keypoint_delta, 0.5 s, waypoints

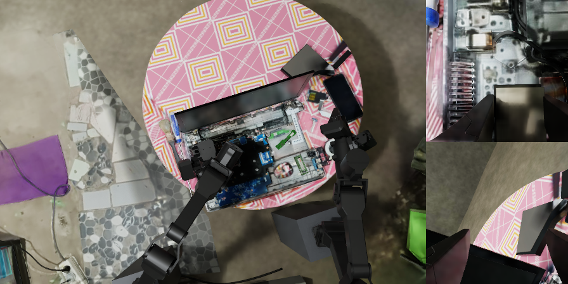R 353 1291 222, 0 31 95, 54 80 -26, 54. L -27 1484 126, -19 89 42, 96 7 28, 27. Camera 1511, 0 99 11, 100 0 0

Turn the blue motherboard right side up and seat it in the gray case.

R498500500497496501502504499 L466456478518490506572504520
